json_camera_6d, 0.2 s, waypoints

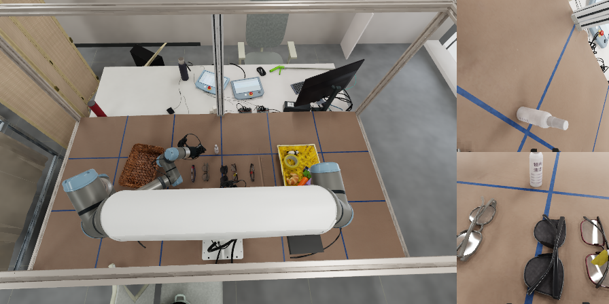R -18 243 1598, -15 -25 96, 97 -20 10, 72. L -177 -11 1598, 56 -7 83, 57 -69 -44, 18. Camera 1585, 1 -45 -89
{"right": {"position": [-0.018, 0.243, 1.598], "rotation": [-0.168, -0.948, -0.270, 0.974, -0.202, 0.103], "gripper": 0.072}, "left": {"position": [-0.177, -0.011, 1.598], "rotation": [-0.606, -0.716, 0.345, 0.567, -0.694, -0.444], "gripper": 0.018}}

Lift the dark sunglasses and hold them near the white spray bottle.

{"right": {"position": [-0.020, 0.231, 1.608], "rotation": [-0.140, -0.906, -0.399, 0.974, -0.199, 0.108], "gripper": 0.072}, "left": {"position": [-0.177, -0.010, 1.598], "rotation": [-0.606, -0.716, 0.345, 0.567, -0.694, -0.444], "gripper": 0.018}}
